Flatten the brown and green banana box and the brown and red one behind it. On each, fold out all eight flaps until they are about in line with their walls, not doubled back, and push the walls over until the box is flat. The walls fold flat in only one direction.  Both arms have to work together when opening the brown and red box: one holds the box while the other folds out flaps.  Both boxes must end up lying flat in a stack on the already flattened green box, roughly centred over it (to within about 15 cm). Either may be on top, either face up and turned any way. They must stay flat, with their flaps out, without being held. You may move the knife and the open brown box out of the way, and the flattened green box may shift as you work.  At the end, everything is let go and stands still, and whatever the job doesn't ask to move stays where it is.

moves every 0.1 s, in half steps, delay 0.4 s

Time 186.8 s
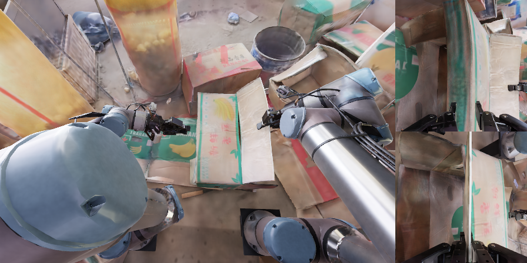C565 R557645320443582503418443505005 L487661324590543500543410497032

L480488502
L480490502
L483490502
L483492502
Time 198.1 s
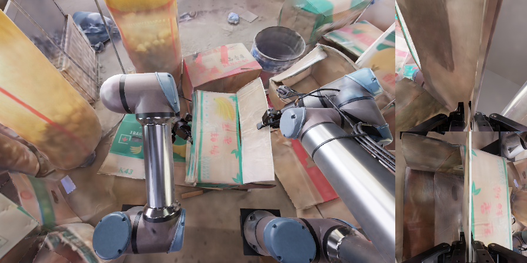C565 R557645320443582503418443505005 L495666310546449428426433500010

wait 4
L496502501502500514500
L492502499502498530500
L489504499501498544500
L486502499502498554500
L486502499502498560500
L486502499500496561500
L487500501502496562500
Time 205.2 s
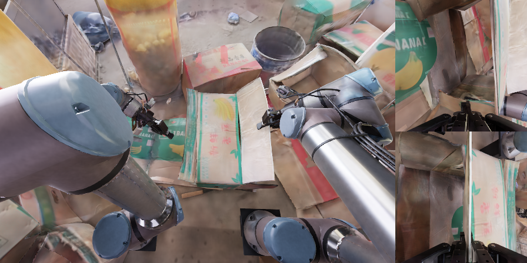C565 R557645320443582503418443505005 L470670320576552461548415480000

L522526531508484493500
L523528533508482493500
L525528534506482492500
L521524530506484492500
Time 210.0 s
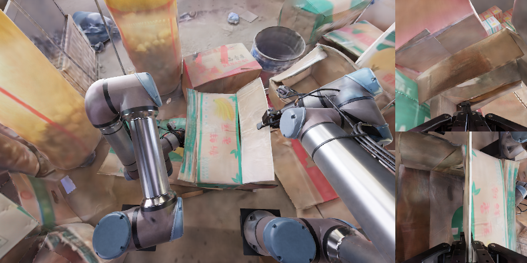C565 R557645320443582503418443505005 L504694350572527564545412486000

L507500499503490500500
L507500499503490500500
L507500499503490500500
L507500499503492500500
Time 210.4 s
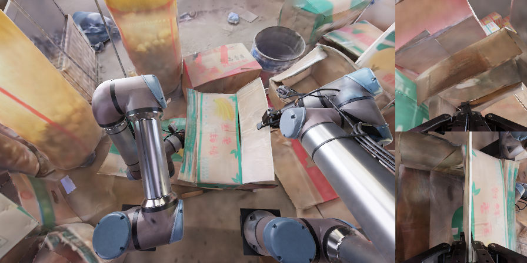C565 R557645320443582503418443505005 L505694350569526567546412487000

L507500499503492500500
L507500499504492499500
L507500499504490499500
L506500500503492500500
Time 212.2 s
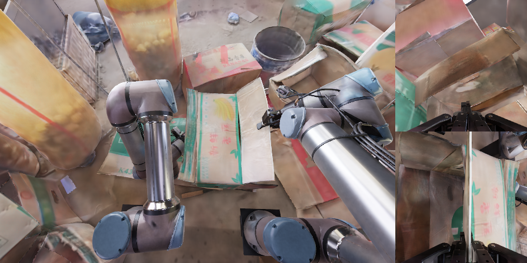C565 R557645320443582503418443505005 L508696351564523574547413487000

L529496539
L526496536
L527496537
L527496537
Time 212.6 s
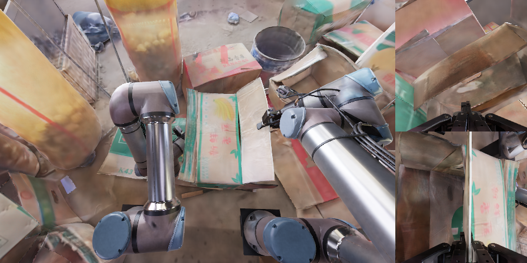C565 R557645320443582503418443505005 L510697354564522573547413485000

L529496539
L530496540
L530496540
L527496537
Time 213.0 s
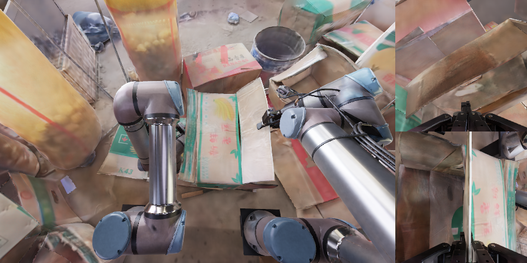C565 R557645320443582503418443505005 L513697358564522573547413485000

L512496535
L495496534
L481498533
L477498528
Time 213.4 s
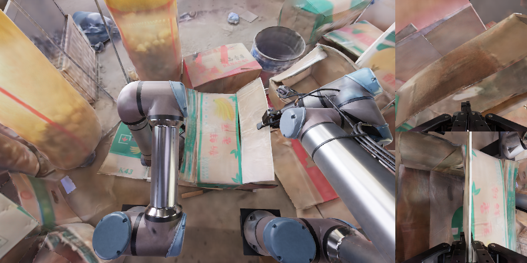C565 R557645320443582503418443505005 L517697363564522573547413485000

L469498522
L464498516
L457500511
L453500510
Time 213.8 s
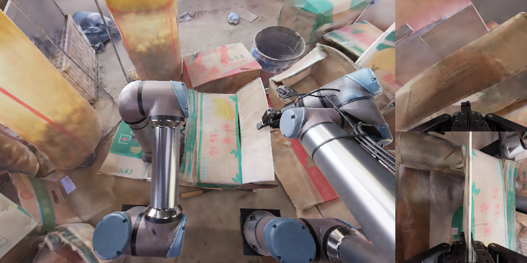C565 R557645320443582503418443505005 L516697366564523573547413485000

L450502507
L450502504
L457502503
L461502507
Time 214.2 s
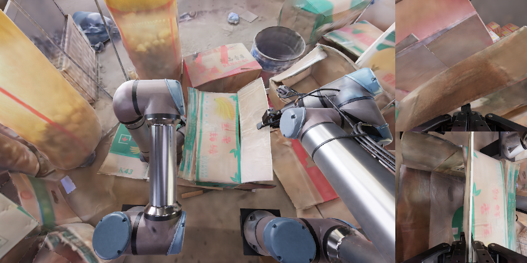C565 R557645320443582503418443505005 L512697368564522573547413485000

L462502512
L460504519
L459504523
L457504524
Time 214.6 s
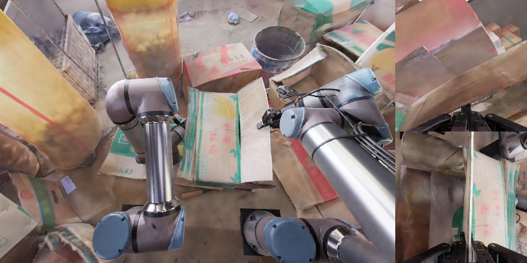C565 R557645320443582503418443505005 L506697369564522573547413485000

L456504525
L465502520
L466502525
L467502526
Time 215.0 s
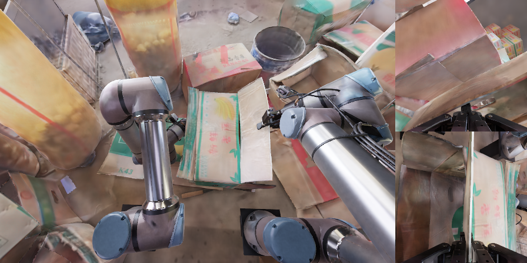C565 R557645320443582503418443505005 L502697371564522573547413485000

L465502530
L465500533
L464500537
L464500537
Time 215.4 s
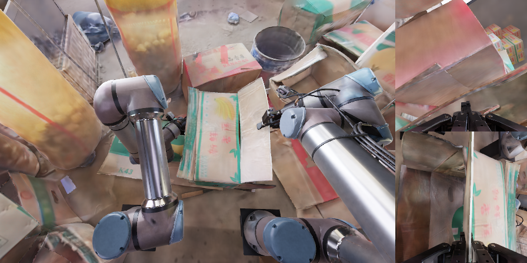C565 R557645320443582503418443505005 L498698374564522573547413485000

L470498532
L469498514
L469498498498502501500
L469500482497504503500
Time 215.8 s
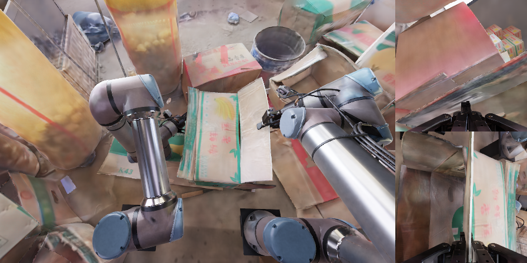C565 R557645320443582503418443505005 L494698377564522573547413485000

L466500474497506503500
L467500468497506503500
L468500470497506503500
L481500466495510504500
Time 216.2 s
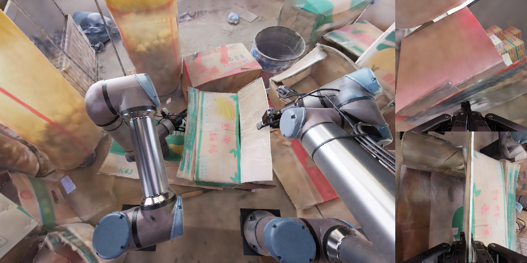C565 R557645320443582503418443505005 L490698379564523573547413485000

L493498461493512504500
L503498458491514505500
L510498454490516506500
L514498453490516506500
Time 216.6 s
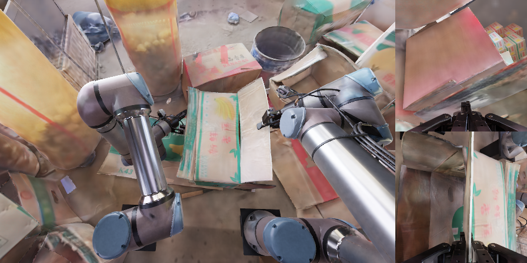C565 R557645320443582503418443505005 L486699375566525571548414485000

L516498454491516508500
L516498454491516508500
L516498454491518508500
L517498453491518508500
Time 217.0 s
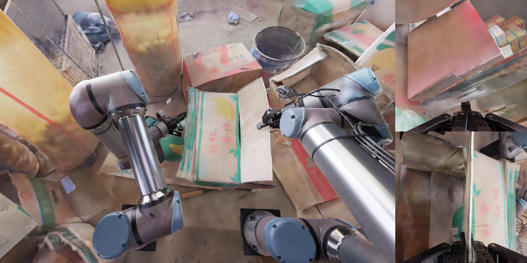C565 R557645320443582503418443505005 L487699370569529566549414486000

L517498453488518508500
L517498450488518508500
L516498451490516506500
L516496451491518505500
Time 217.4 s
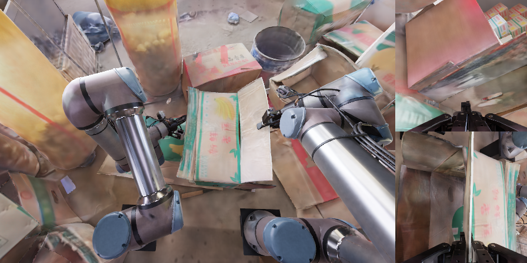C565 R557645320443582503418443505005 L489699365573534560551415486000

L516496451493520501500
L516494451494522500500
L515494450495524497500
L513494460497520497500
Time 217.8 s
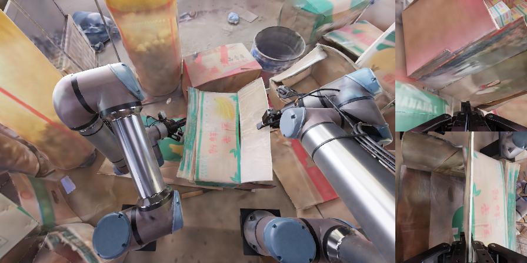C565 R557645320443582503418443505005 L491699359576539553553416487000

L513494460499524490500
L513492460502528485500
L511492461503528482500
L511490458504532478500
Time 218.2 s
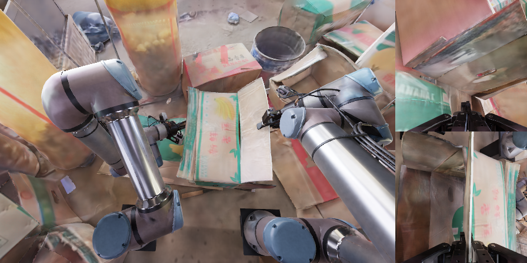C565 R557645320443582503418443505005 L493699353580540544551416484000

L511490455505534475500
L510490460505532475500
L511488458506534473500
L511486455506534471500
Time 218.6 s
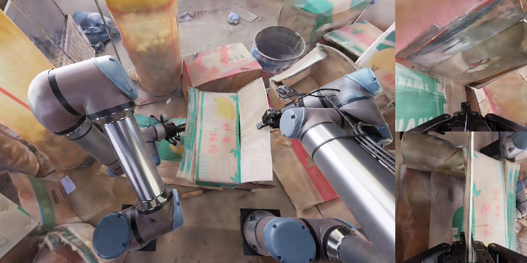C565 R557645320443582503418443505005 L494699348587536535544413478000

L510484457506532473500
L510482454506536471500
L512480450506538471500
L510480454506536471500
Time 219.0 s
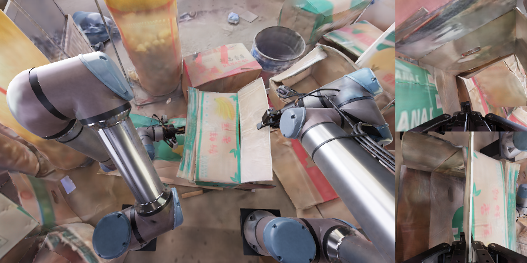C565 R557645320443582503418443505005 L495699343594527523533410472000

L510480451506538471500
L512482450505538469500
L509484455505534472500
L509486455505534472500
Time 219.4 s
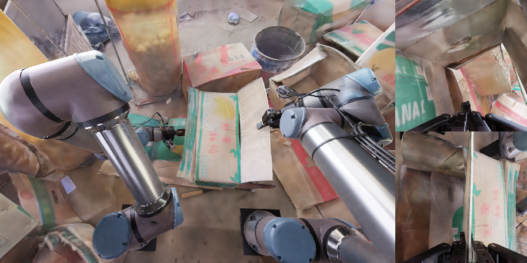C565 R557645320443582503418443505005 L497698338598516510519408467000

L509486455505536472500
L508488458505532475500
L510490457506534473500
L509490455505536472500
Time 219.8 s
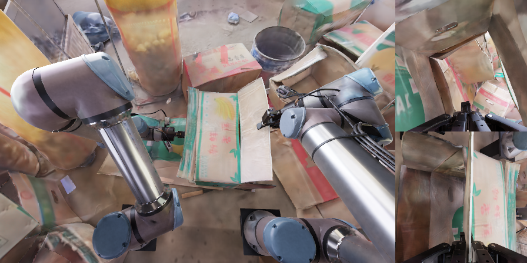C565 R557645320443582503418443505005 L498697332600504495502407463000

L508492461505532475500
L508492458503534473500
L510492457505536472500
L508494464505532475500
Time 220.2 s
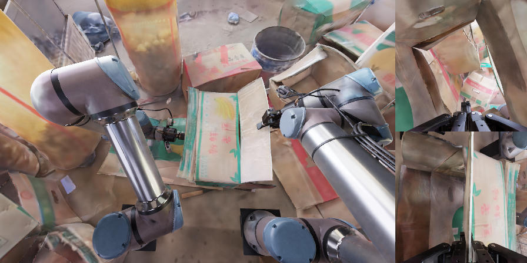C565 R557645320443582503418443505005 L499695327598494480487408462000

L510494462504532480500
L510494460504532486500
L511496455505532490500
L511496458505530493500
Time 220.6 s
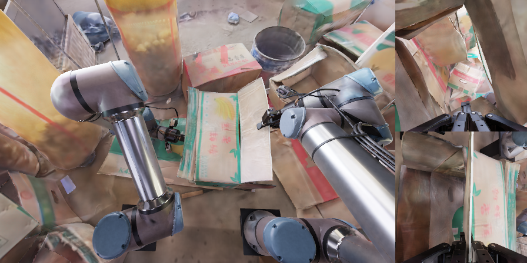C565 R557645320443582503418443505005 L500695322593484466471411464000

L513498457505532493500
L513498457505532496500
L513498457505532496500
L513498460505530496500
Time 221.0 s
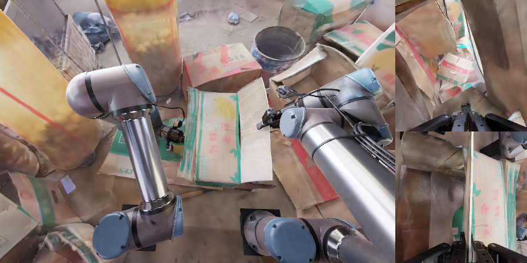C565 R557645320443582503418443505005 L502694317586480454462414467000

L512498463505528496500
L512498465503526497500
L512500468503524497500
L509500471503522497500
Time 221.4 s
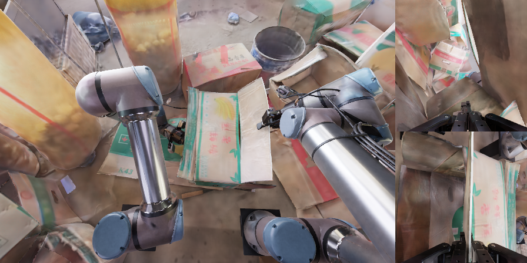C565 R557645320443582503418443505005 L503694312579479442456415470000

L509500474503520497500
L509500476503518497500
L507498481502516499500
L507498483502514499500
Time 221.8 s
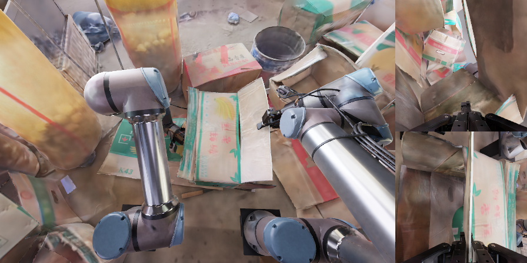C565 R557645320443582503418443505005 L504694308572479434452416474000

L505498485502512499500
L505498485502512499500
L504500486502510499500
L505500488502510499500
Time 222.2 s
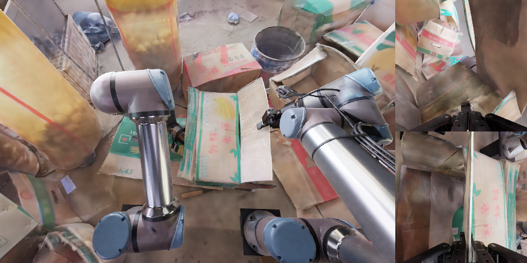C565 R557645320443582503418443505005 L505694305567480428449417477000

L505500488502508499500
L504500489502508499500
L505498490500508497500
L503500492500506497500
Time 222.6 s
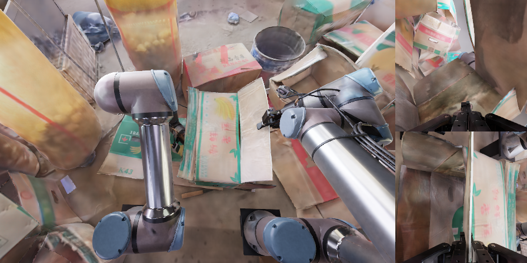C565 R557645320443582503418443505005 L506694303563480425448417478000

L503498492500506497500
L503498492500506500500
L503498492500506500500
L503498492500506500500
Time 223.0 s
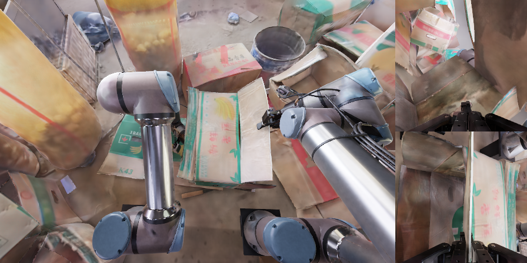C565 R557645320443582503418443505005 L506694302560480423447418480000

L502500493502506499500
L502500493502506499500
L502500493502506499500
L502500493502506499500
